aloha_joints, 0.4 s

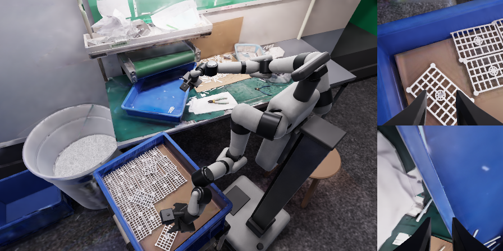R joints -54 9 -54 -78 -36 33 -71, 584 32 119, 29 9 -95, 91 29 30, 18. L joints 4 -8 99 -135 -58 66 -83, 28 601 111, 28 64 -72, 92 -39 1, 25. Camera -212 714 983, 50 -43 -75, -65 -76 0
[0.076, -0.132, 1.731, -2.359, -1.016, 1.159, -1.448, 0.28, -0.935, 0.165, -0.947, -1.354, -0.629, 0.580, -1.247, 0.20]

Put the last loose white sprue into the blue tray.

[0.076, -0.132, 1.731, -2.359, -1.016, 1.159, -1.448, 0.28, -0.945, 0.323, -0.948, -1.448, -0.571, 0.654, -1.287, 0.20]
